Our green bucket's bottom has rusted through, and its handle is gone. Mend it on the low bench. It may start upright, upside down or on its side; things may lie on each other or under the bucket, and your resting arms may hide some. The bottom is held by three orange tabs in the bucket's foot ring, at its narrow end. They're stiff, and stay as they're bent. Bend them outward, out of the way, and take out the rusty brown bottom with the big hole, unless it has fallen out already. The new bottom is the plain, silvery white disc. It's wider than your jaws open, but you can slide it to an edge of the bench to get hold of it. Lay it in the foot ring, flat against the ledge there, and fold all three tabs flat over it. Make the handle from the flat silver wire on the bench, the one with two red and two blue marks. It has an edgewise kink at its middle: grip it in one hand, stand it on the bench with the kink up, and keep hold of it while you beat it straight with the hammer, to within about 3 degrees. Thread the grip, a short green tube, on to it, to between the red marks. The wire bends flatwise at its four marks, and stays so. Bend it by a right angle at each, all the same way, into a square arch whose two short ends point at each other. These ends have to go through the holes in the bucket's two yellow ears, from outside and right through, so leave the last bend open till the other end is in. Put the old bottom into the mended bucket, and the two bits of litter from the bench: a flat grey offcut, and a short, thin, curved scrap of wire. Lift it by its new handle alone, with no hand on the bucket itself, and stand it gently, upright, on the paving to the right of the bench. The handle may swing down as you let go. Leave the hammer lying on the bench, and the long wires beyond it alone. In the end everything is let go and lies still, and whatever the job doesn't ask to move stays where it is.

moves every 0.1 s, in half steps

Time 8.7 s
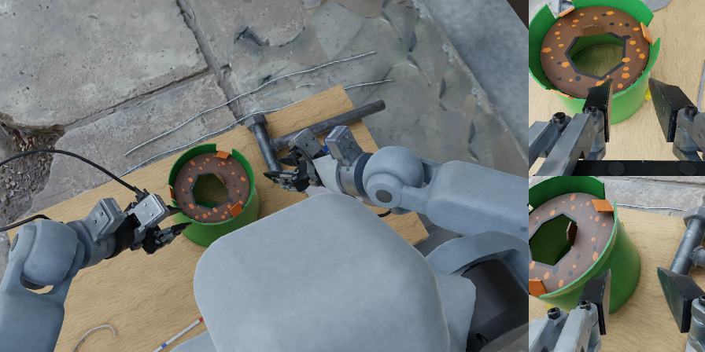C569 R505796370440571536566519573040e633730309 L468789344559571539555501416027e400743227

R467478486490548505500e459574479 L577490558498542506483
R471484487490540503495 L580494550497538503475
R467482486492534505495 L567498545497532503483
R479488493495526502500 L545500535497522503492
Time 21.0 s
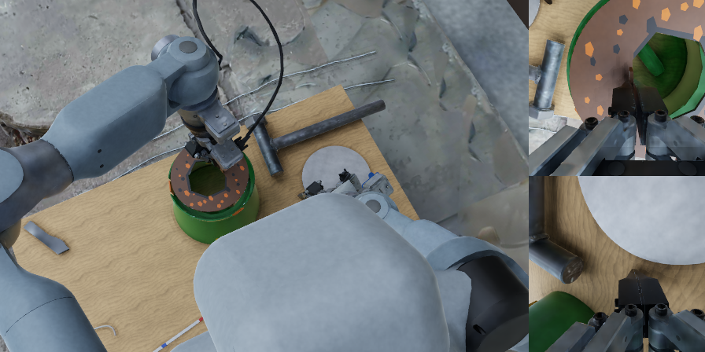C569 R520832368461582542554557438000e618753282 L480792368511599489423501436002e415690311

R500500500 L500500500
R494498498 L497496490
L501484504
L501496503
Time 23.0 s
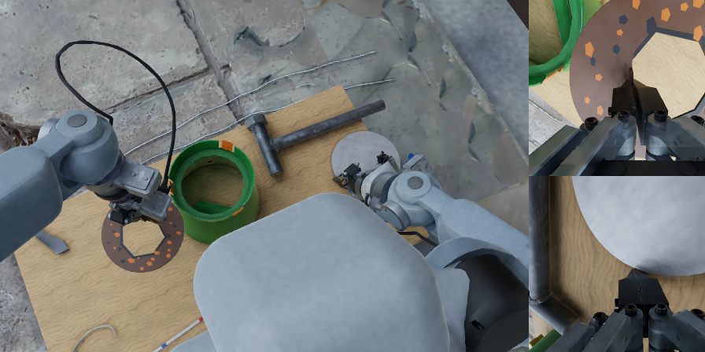C569 R539832377461582541554557438000e627744284 L449786340514599497466502406002e386681275

R542474513504498506514e521474478 L448558409498464499498
R533446501509496510506 L452560410498464499498
R557458495522492521508 L468568423498468499498
R581484493531488532500 L484574439498470499498
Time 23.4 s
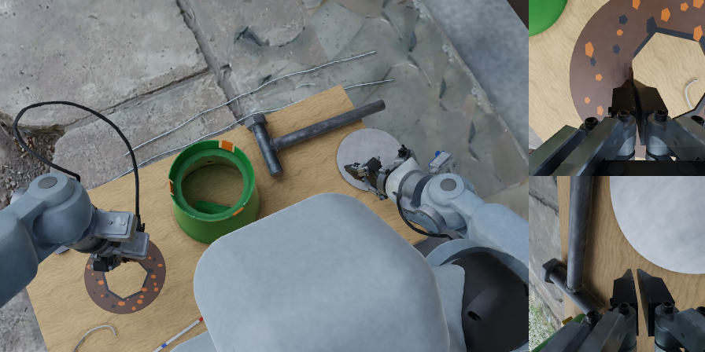C569 R547823379447569549547572449007e633735276 L438800323514599502495502400002e380687256

R617516483528490529510 L514588462498476499498
R622516487530490530508 L535600479498480499498
R617516487529490532512 L537604486496486499498
R617520489527492531509 L527606491496490499498e515574529
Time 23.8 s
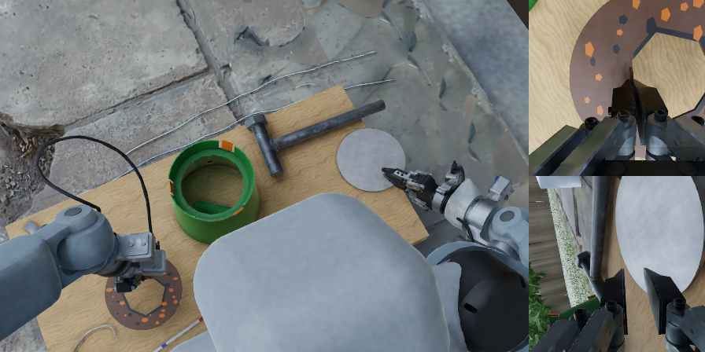C569 R567822377427540556530592474019e635731271 L444819320515599503508502400002e381697259

R601518492524494528513 L512586496497494501498e514560520
R587518495522494523509e488532562 L506566496
R563514497515496516506e492522563 L497542501
R547516498508496507500 L498528499
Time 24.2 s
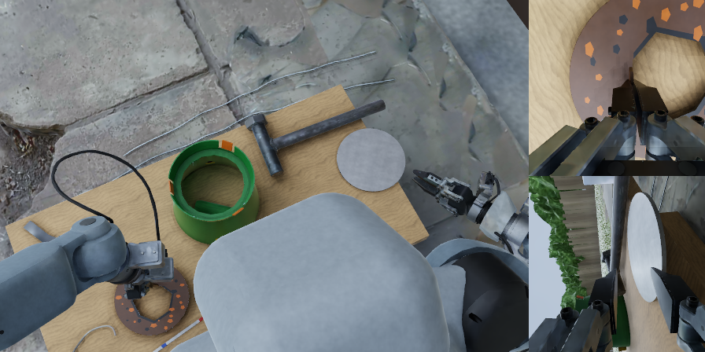C569 R582824375420519557515598489029e633737280 L445831319514599503510501401002e383705262

R524510498 L498514499500500500524
R512506502 L501506498500500500524
L501502498500500500519
L501502498500500500506
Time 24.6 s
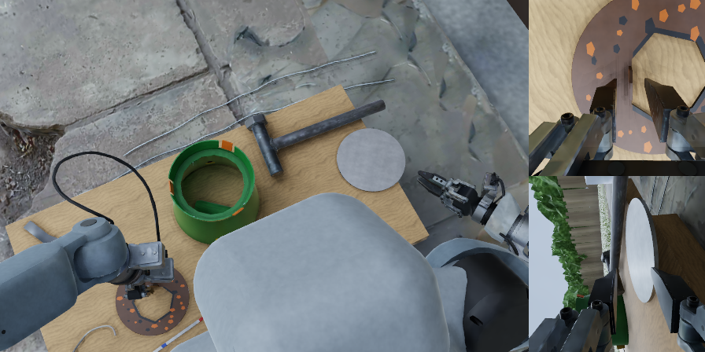C569 R584825375420518557515598490030e632738282 L445832319514599503510501401023e383706262

hold
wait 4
L498476499501498498500
L498450499503496499500
L498448506503496499500
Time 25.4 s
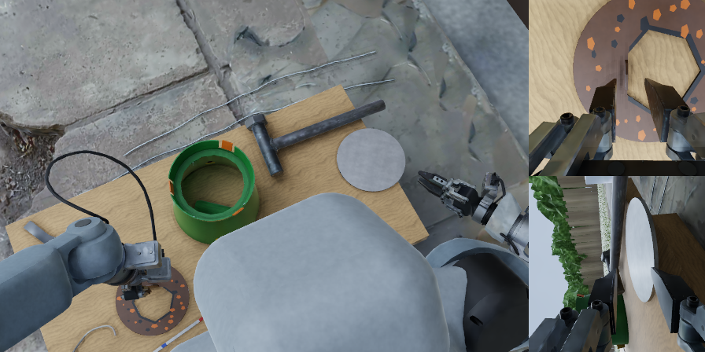C569 R584825375419518556515598490030e632738283 L444827319515599503512502401023e382704260

Re510488520 L504460506503496497500
Re510488520 L501480504
R497504497 L501492503
L501498504
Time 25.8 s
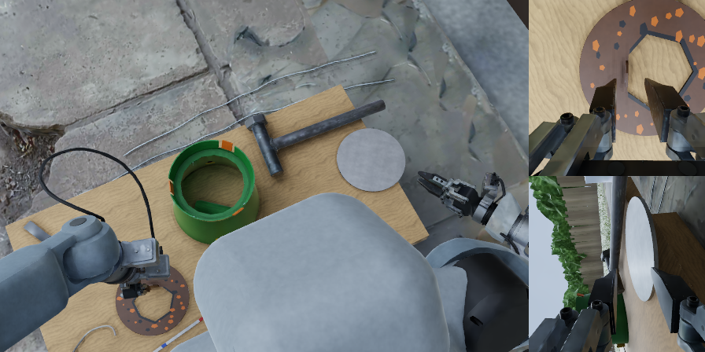C569 R584825375419518556515598489030e633737285 L444824319515599504513502401023e382702257

L499498504
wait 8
R489520507
R479538511
R479536511
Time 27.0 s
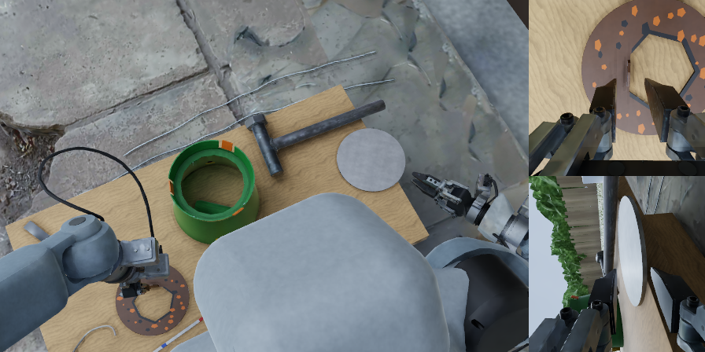C569 R581830377419518556515598490030e630740286 L444823319515599505514503401023e382702257

R481522517500502500495
R481510519500502500495
R480504514e500500519
R487502508e505494521
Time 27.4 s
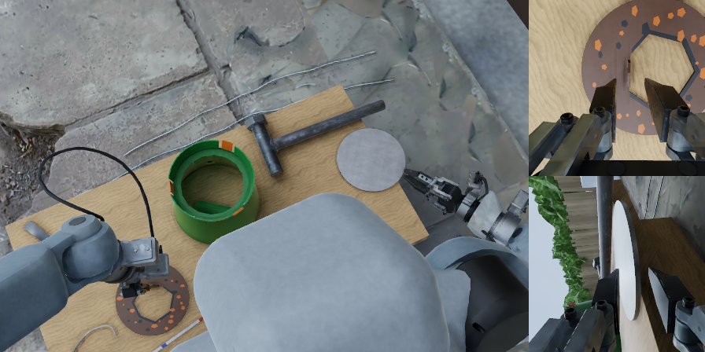C569 R578832380420518558514598490026e628743289 L444823319515599505514503401023e382702257

R488504504501496498494
R489502507500498500495
R490500511
R488502509
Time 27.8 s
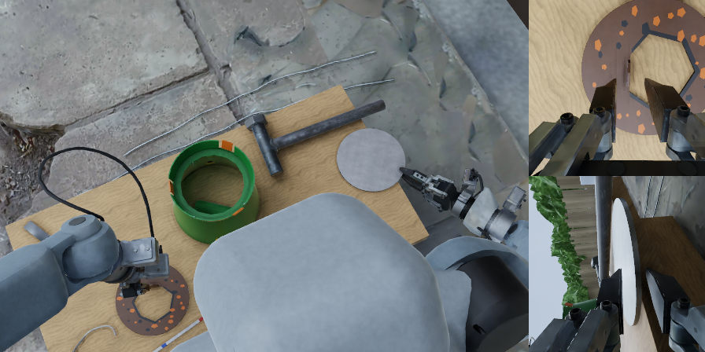C569 R576833381420518557515598490021e628743291 L444823319515599505514503401023e382702257

R487502508
R490502505e503494514
R493500502500500500479e506492513
R496500499501498498479
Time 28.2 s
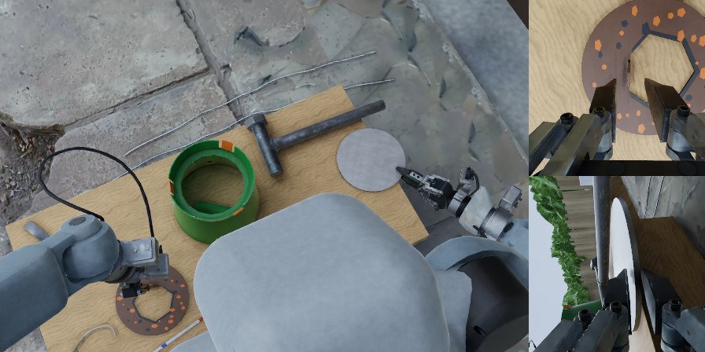C569 R574833382420518557515598490010e628743293 L444823319515599505514503401023e382702257

R498498499500498500488
R501500498498500499494
R501500498498500499494
R501502498500498500494
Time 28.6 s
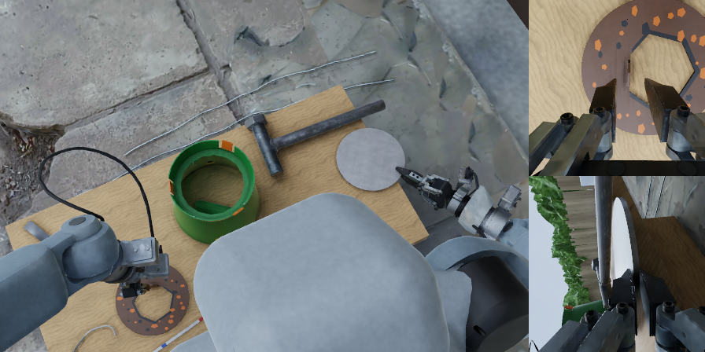C569 R574833382420518558514598490007e628743292 L444823319515599505514503401023e382702257

hold
hold
R501502496
R501502496
R501502496
R501502496
R501502496
R501502498
R501502498
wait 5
R498456499 L489464519505484487496
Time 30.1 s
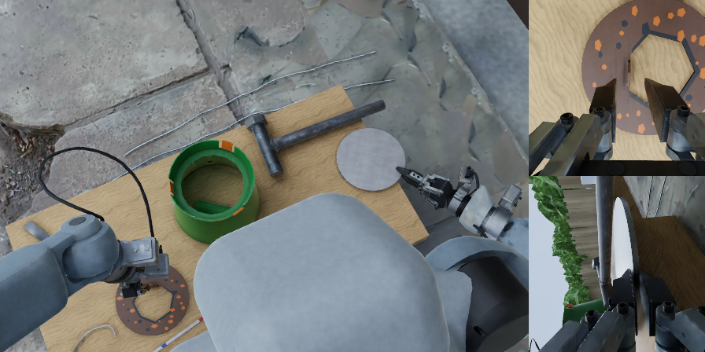C569 R574832383420517557514598490007e628743293 L444823319515599505514503401023e382702257

R498412499 L479428539510470474500
R472388507503486499494 L465410555515462469490
R442394513503474499500 L470410555515462469491
R424398517504472499500 L466412552515462469489
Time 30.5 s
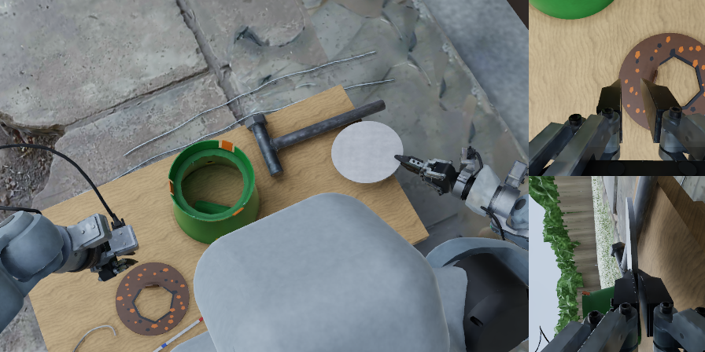C569 R568814383415522547519598491005e639725295 L440805329536591521542504409015e379697239

R417406513504474499500 L468412552515462469492
R408414501504480501496 L467424543511466474487
R406416496504484501496 L474436535510472478490
R403418486503486503496e512442538 L482456526508482484500
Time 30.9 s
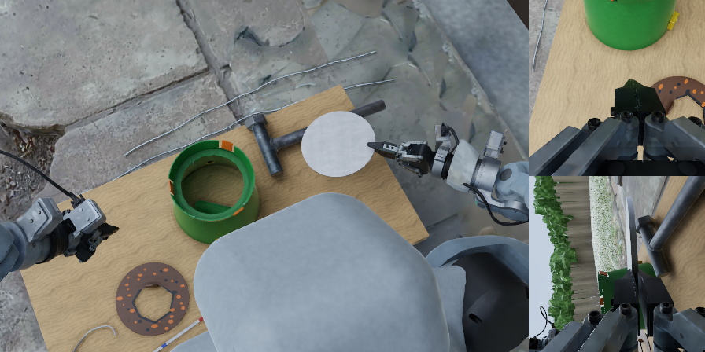C569 R554801383410523536522597494005e642716301 L435791337546581536561501421000e380694228

R403416486503488503496e509444539 L488472517504488489500
R401422479502486501496 L495488507501494496500
R401420479501488503496 L497498501
R400426483503488503496
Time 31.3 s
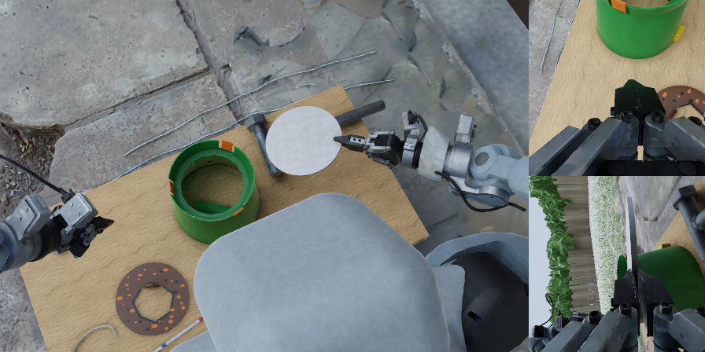C569 R533786379407524527524597496005e643707308 L434787339547578540565500424000e380694226

R397440478504486501496
R396458477503486503496
R391474471503484503496
R387488470503484503496
